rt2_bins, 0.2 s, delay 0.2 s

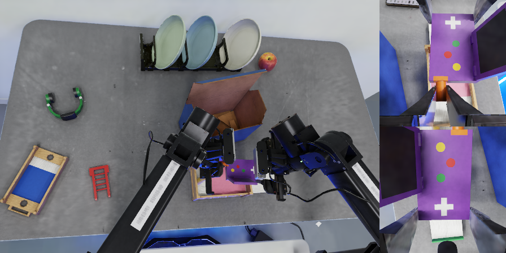R 274 -105 203, 1 19 -98, 100 -8 0, 56. L 294 0 200, -2 -65 -76, -100 4 -1, 11. Camera 145 206 860, 35 -18 -92, -5 -98 17

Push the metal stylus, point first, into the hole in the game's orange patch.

0 128 128 128 128 128 128 211 128 128 128 128 129 127 169
